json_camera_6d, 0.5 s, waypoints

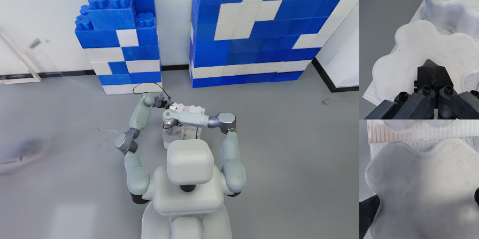R -48 45 1479, 5 23 97, 99 15 -8, 101. L -26 -91 1527, 67 16 73, 29 85 -45, 0. Camera 1620, 0 -51 -86
{"right": {"position": [-0.048, 0.045, 1.479], "rotation": [0.165, -0.962, 0.218, 0.985, 0.151, -0.081], "gripper": 0.101}, "left": {"position": [-0.026, -0.091, 1.527], "rotation": [0.685, -0.507, -0.523, 0.286, 0.848, -0.447], "gripper": 0.000}}

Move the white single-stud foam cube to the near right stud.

{"right": {"position": [-0.048, 0.046, 1.480], "rotation": [0.161, -0.964, 0.214, 0.986, 0.147, -0.078], "gripper": 0.080}, "left": {"position": [-0.031, -0.082, 1.533], "rotation": [0.682, -0.517, -0.516, 0.291, 0.840, -0.457], "gripper": 0.000}}
